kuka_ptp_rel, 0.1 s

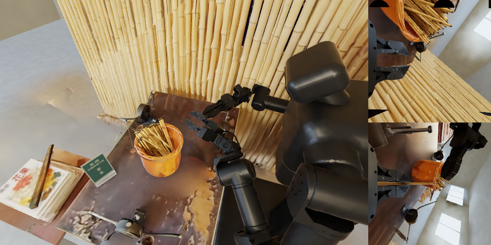R joints 36 -18 -25 -120 -8 -7 56, 371 -248 149, 69 67 -28, 73 -63 27, 8. L joints -3 21 -48 -129 54 9 38, 414 -107 244, 82 -54 -19, -31 -70 64, 28. Camera 251 476 840, 22 -66 -72, -95 -32 0

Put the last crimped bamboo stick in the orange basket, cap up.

R: PTP_REL {A1 1.13, A2 -0.68, A3 -0.34, A4 -1.73, A5 -4.42, A6 3.01, A7 -1.15}
R: GRIP(0.0)
L: PTP_REL {A1 0.07, A2 -0.27, A3 -0.11, A4 0.30, A5 0.77, A6 -0.13, A7 -0.94}
L: GRIP(30.0)
